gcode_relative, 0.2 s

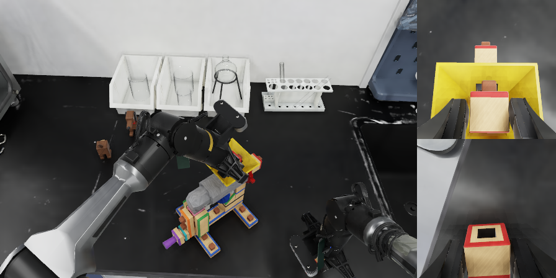R 264 -229 30, -4 -2 -100, 89 45 -5, 31. L 390 -5 243, 38 -48 -79, -77 -64 2, 31. Camera -1 24 766, 65 3 -76, 5 -100 0

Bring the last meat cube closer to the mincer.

T1 G91 G1 X0.0 Y0.0 Z0.0 A0.0 B0.0 C0.0 S0.0
T2 G91 G1 X-0.1 Y0.2 Z-0.3 A0.0 B0.0 C0.0 S0.0
